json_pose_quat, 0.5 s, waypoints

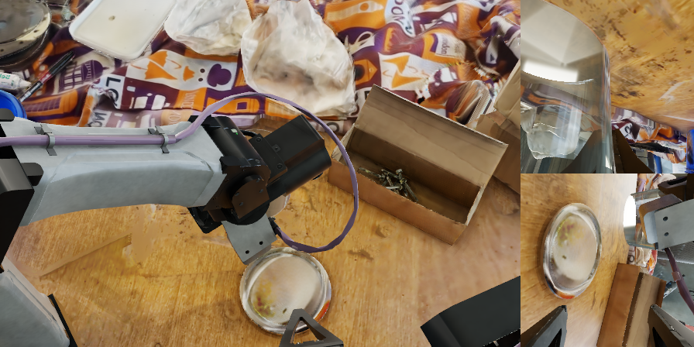R 65 -52 89, 88 23 -42, 40 11 91, 54. L 256 74 94, 54 27 -80, -62 77 -16, 6. Camera -136 -28 760, 53 6 -85, 11 -99 0
{"right": {"position": [0.065, -0.052, 0.089], "rotation": [0.332, 0.514, 0.666, 0.427], "gripper": 0.054}, "left": {"position": [0.256, 0.074, 0.094], "rotation": [0.317, -0.339, 0.885, 0.033], "gripper": 0.006}}

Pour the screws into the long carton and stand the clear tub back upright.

{"right": {"position": [0.066, -0.053, 0.089], "gripper": 0.055}, "left": {"position": [0.265, 0.085, 0.079], "rotation": [0.346, -0.331, 0.877, 0.033], "gripper": 0.000}}
